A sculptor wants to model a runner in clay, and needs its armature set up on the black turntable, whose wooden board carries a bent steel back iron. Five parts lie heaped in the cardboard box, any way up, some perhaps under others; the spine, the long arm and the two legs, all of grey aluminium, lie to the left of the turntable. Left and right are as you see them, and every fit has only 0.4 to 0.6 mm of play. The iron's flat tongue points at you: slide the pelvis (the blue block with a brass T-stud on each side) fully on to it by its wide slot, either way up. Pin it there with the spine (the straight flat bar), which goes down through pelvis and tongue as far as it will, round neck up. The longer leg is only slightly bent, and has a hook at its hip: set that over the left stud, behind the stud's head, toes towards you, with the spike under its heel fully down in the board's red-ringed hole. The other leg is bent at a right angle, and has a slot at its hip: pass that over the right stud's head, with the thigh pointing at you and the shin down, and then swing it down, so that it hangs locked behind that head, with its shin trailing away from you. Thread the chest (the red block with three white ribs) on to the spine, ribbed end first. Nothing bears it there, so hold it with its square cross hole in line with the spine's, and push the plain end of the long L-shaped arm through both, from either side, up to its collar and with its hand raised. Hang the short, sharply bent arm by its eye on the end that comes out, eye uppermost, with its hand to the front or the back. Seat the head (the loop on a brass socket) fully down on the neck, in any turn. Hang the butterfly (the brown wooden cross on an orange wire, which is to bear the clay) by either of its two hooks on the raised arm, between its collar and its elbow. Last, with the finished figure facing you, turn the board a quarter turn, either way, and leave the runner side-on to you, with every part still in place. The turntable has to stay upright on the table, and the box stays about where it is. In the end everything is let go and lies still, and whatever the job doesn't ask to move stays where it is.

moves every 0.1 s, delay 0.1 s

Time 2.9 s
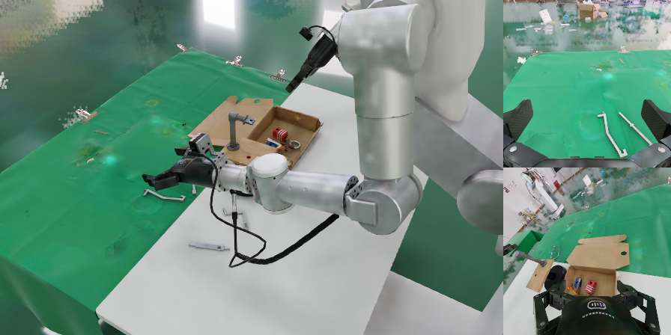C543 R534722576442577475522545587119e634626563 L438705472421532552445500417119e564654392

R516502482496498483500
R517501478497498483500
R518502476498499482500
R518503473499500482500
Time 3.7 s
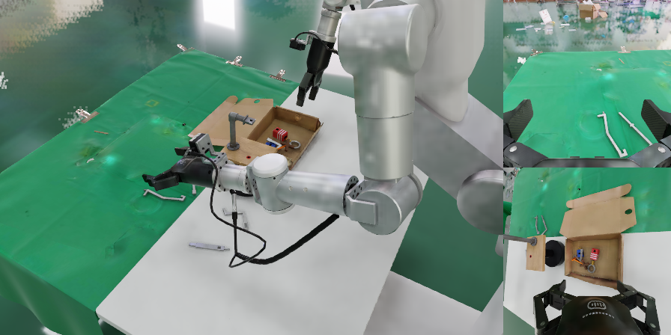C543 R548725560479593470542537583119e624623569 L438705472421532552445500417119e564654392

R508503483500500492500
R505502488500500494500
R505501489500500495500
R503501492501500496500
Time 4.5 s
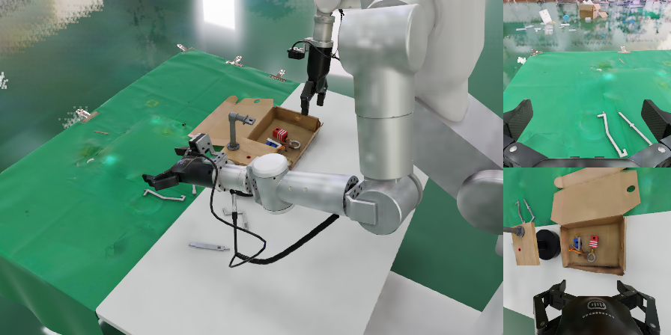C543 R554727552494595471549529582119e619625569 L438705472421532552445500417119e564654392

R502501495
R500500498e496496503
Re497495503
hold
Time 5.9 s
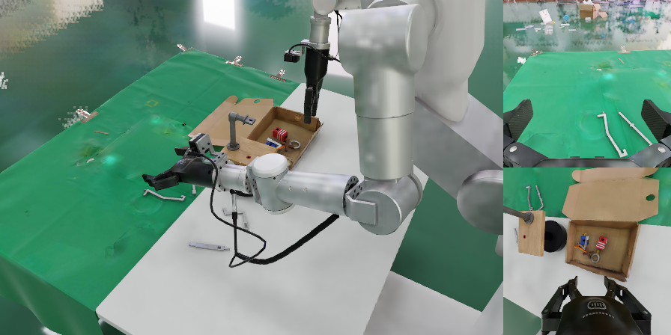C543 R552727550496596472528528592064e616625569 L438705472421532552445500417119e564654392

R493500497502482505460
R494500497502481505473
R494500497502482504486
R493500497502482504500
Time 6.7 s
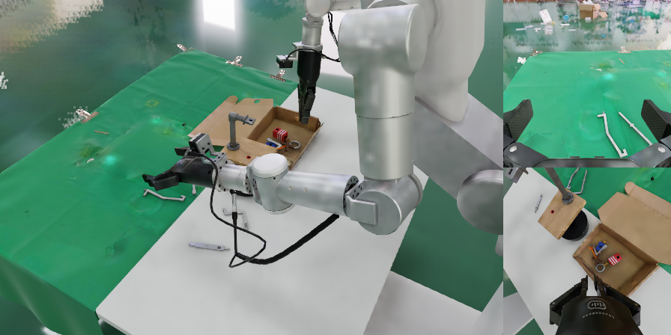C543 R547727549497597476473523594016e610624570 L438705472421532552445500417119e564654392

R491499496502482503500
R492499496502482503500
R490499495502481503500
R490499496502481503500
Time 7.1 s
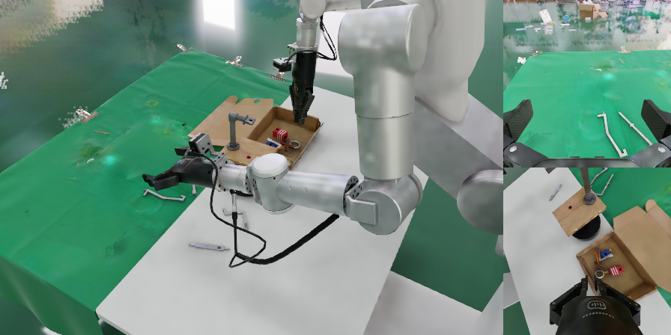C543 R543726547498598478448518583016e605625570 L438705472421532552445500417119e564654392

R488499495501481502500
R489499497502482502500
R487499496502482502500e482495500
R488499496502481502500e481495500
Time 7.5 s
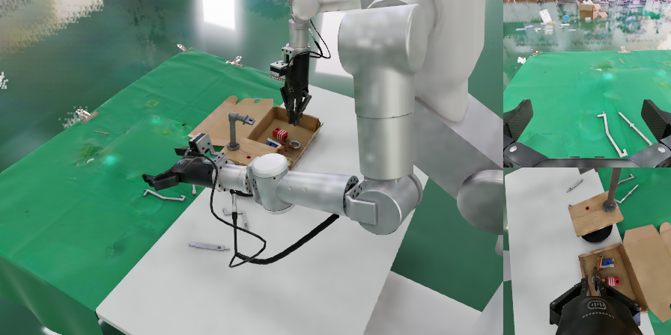C543 R539726546500598480426514566016e599625569 L438705472421532552445500417119e564654392

R486498497503481502500
R487499497503481502500
R487500496503481501500
R488500497503481500500
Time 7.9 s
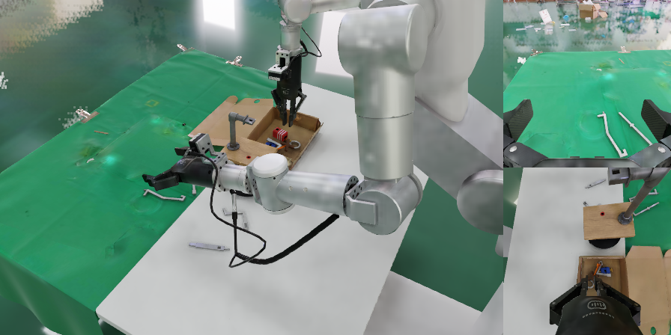C543 R533725544502599484410509543016e591624569 L438705472421532552445500417119e564654392

R488500497504481500500
R489501498504482500500
R490502497504481500500
R490502499504481500500
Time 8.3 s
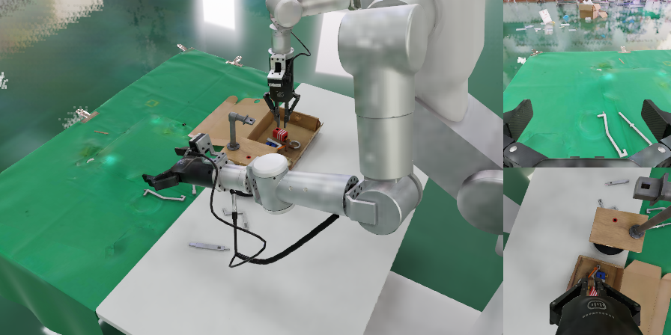C543 R528725543505599490402507518016e583624566 L438705472421532552445500417119e564654392

R491503499504482499500e482507487
R492503500505482498500e482508485
R493504496504482498500
R494505498505482497500
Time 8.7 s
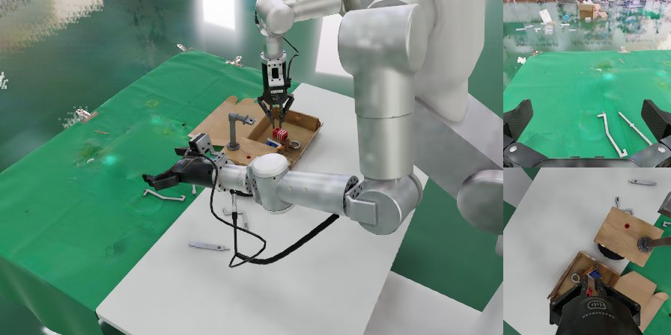C543 R524726543508600498401508491016e576625561 L438705472421532552445500417119e564654392

R495505501506482497500
R495504500505482497500
R496504501505482496500e487508483
R496505502506482496500e488511481
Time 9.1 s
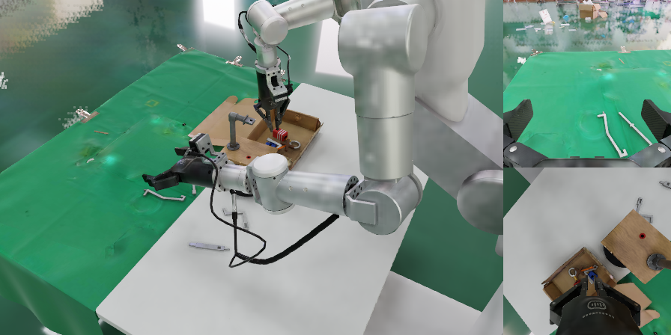C543 R521728544511599508407513465016e569626557 L438705472421532552445500417119e564654392

R499507496505483495500
R500506499505483495500
R499504501506482495500
R498503503507482495500e491509481
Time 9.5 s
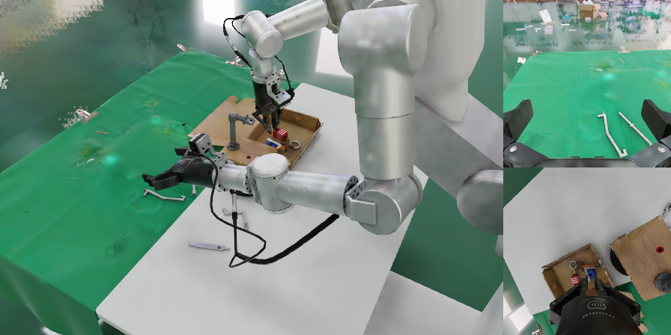C543 R520730543514597519420522444016e564628550 L438705472421532552445500417119e564654392

R499504502506483494500e493512479
R503506496504484493500
R503505499505485494500
R503504501506486495500
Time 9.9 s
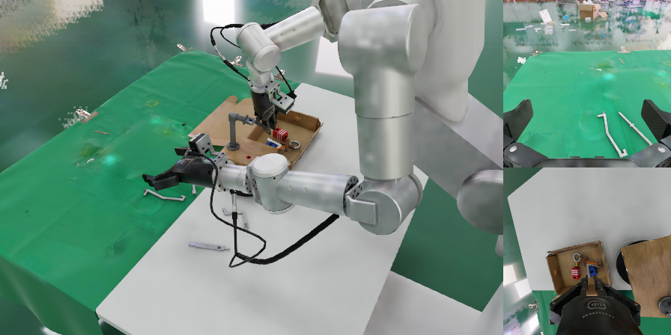C543 R518731544515594531438533429016e561631543 L438705472421532552445500417119e564654392

R503506502504492496500e502513485
R503507502502497498500e506515487
R507510498499500498500
R505509500
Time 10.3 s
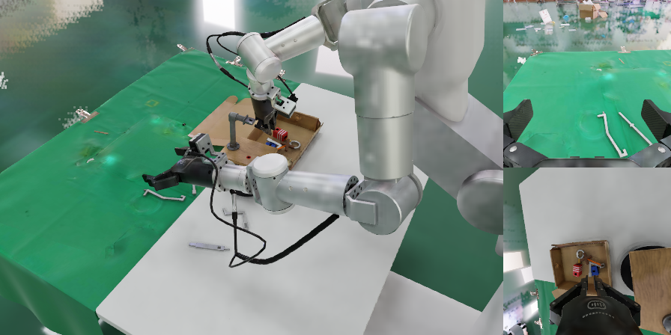C543 R519733546515592537447539424016e561634538 L438705472421532552445500417119e564654392

R502508502500499499500
R502508503e505509493
R502505502e505510492
R505504496
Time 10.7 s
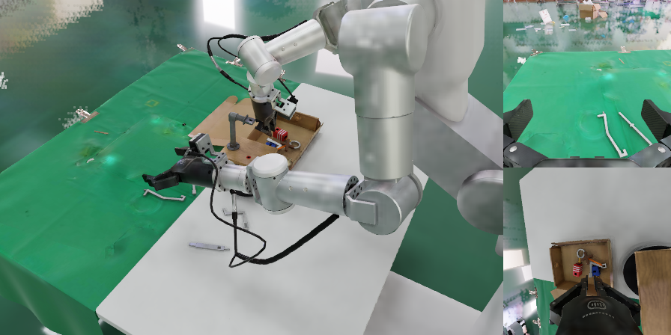C543 R519736547515592537449539424016e562636537 L438705472421532552445500417119e564654392

R502501497
hold
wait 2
R495508508
R490516516501500501500
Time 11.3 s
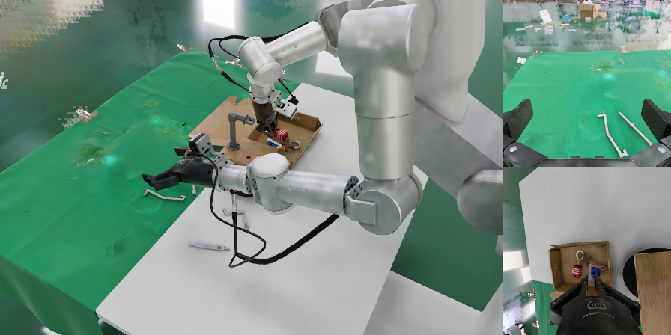C543 R519737547515592537449539423016e562637536 L438705472421532552445500417119e564654392

R491520520
R494522517
R499520513
R503516509e503507490
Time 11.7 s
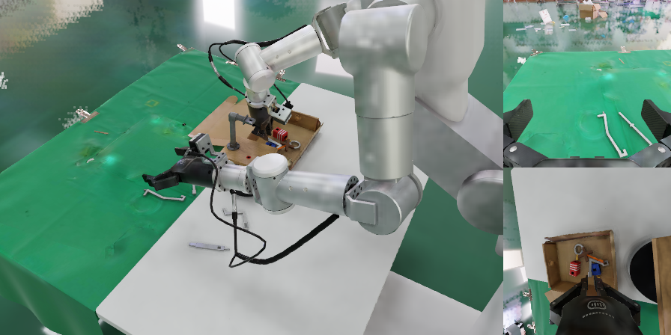C543 R516744553514592537448539424016e561637533 L438705472421532552445500417119e564654392

R503510505e504508492
R503508497
R500503498499500500484
R500501500500500500484
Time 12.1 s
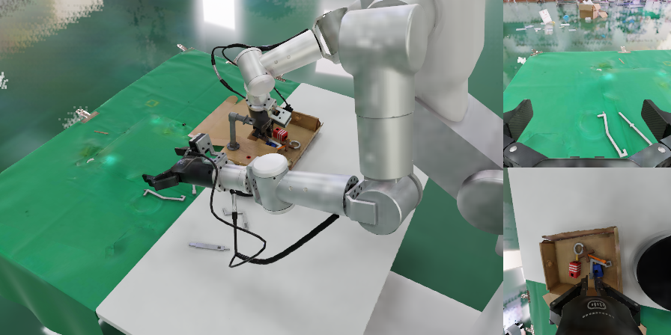C543 R516748555515591538448539424013e561639531 L438705472421532552445500417119e564654392

R500501500500500500491
hold
hold
hold
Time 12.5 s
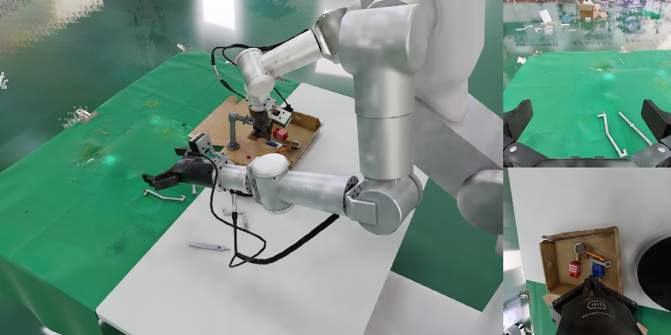C543 R517748555515591538448540424000e561639531 L438705472421532552445500417119e564654392

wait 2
R500491500
R500482500
R499472501
R497467501
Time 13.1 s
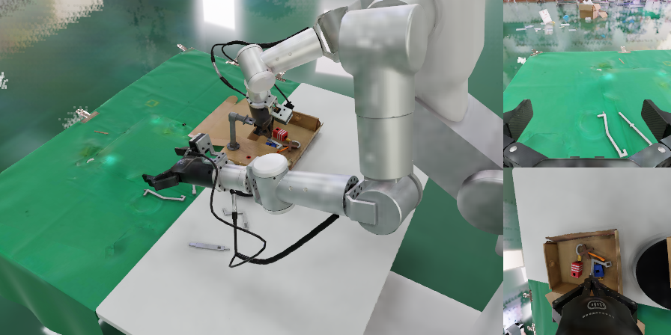C543 R517744555515591538449540424000e562639533 L438705472421532552445500417119e564654392

R496479501
R496492501
hold
hold
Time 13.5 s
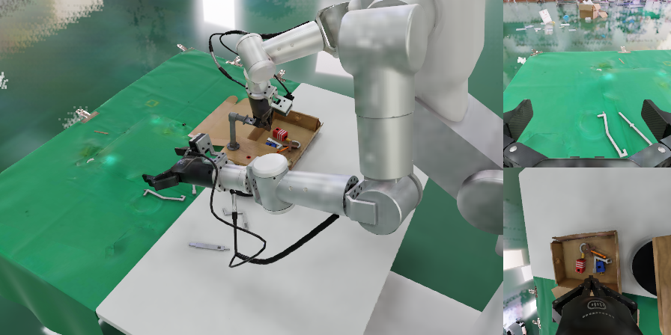C543 R516737555515592538449539424000e563638536 L438705472421532552445500417119e564654392

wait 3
R500500500500500500518
R500500500500500500518
R500500500500500500516
R500500500500500500505
hold
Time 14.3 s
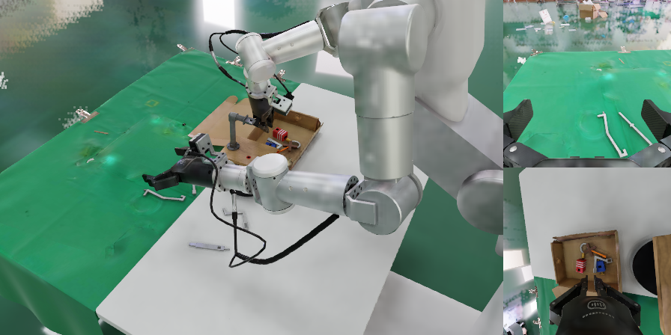C543 R516737555515592538449539424017e563638536 L438705472421532552445500417119e564654392

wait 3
R499499496
R498498493
R496498491
R496498492
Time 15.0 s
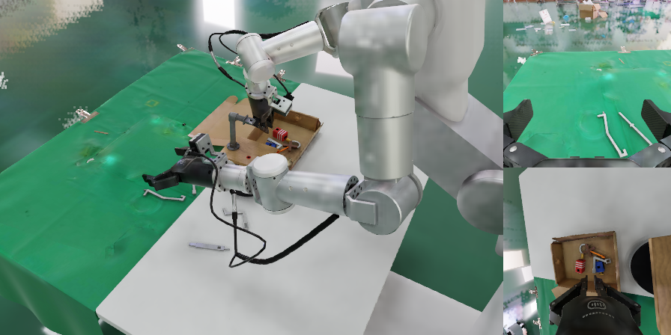C543 R516737553515592537448539424018e562638535 L438705472421532552445500417119e564654392

R497498493
R497498493
R497498494
R499499497
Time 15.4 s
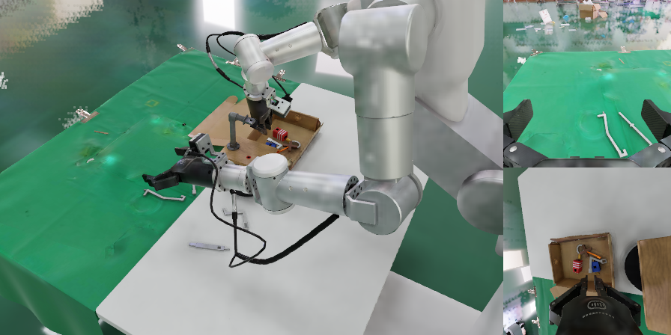C543 R515736550515592537448539424018e561637534 L438705472421532552445500417119e564654392

hold
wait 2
R508509499500502498500
R517518498500504495500
R519524500500503495500
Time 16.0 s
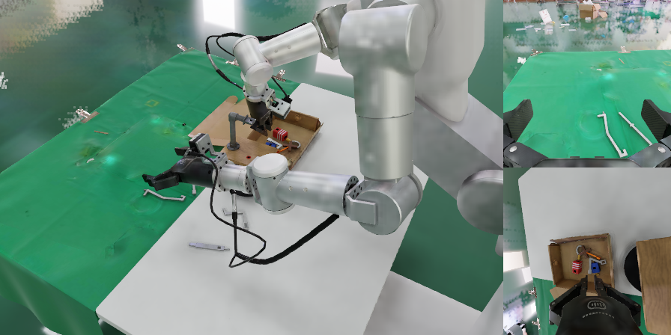C543 R516738550517591537448540425018e560638532 L438705472421532552445500417119e564654392

R516525502500502497500
R511521504
R507517505
R504511504
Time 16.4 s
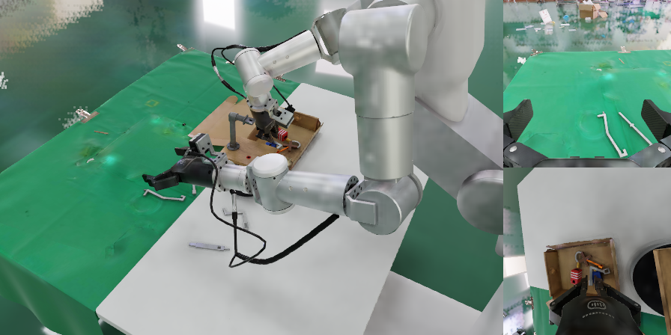C543 R521746551521591537447542426018e560639529 L438705472421532552445500417119e564654392

R503506502
R501503500500500499482
R500502499500500500482
R499500499500500500490
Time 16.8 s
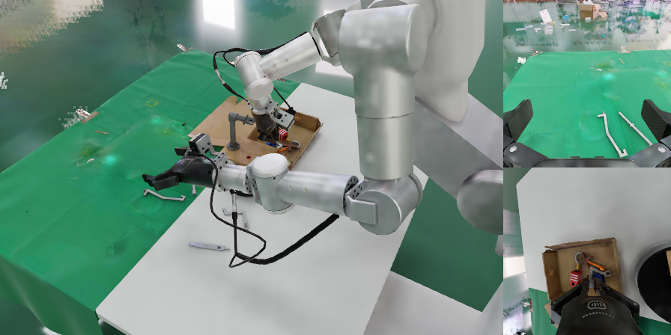C543 R522748552522590537447542427006e560639528 L438705472421532552445500417119e564654392

hold
hold
hold
hold
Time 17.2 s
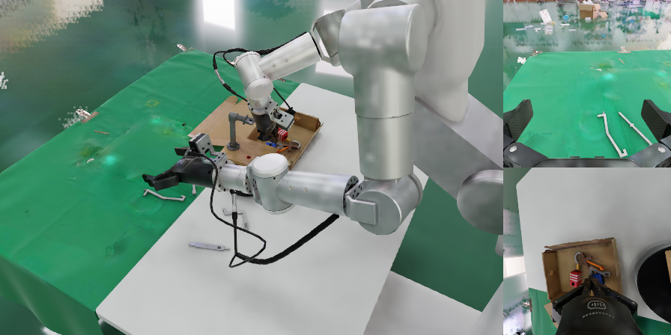C543 R522748552522590537447543427000e560639528 L438705472421532552445500417119e564654392

hold
R500491500
R500482500
R499473501
R498469500
R497480500
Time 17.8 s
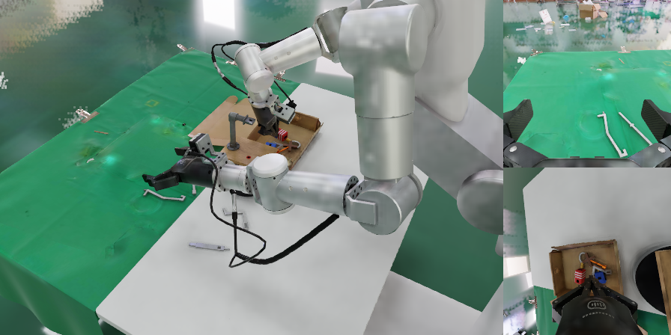C543 R523741552522590537448543427000e561639531 L438705472421532552445500417119e564654392

R497494500
hold
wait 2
R501500500500500500515
R501500500500500500515
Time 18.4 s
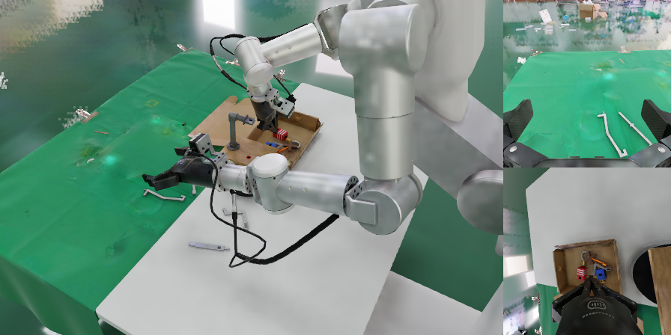C543 R522737552522590537447543426001e561638533 L438705472421532552445500417119e564654392

R501500500500500500513
hold
hold
hold
